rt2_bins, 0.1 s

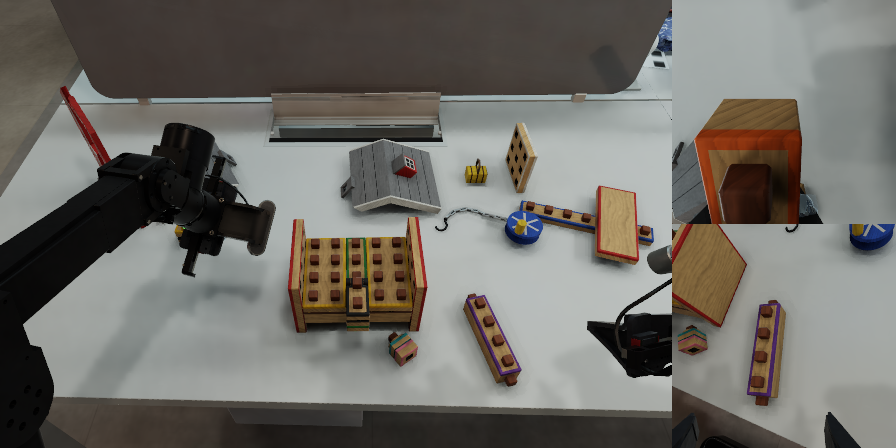R 278 -296 184, 61 46 -64, 33 -89 -33, 60. L 490 207 115, 48 -10 -87, -84 25 -49, 31. Camera -1 -1 701, 64 4 -77, 2 -100 -3

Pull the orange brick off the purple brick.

0 125 127 130 127 119 128 81 125 134 123 135 136 119 255
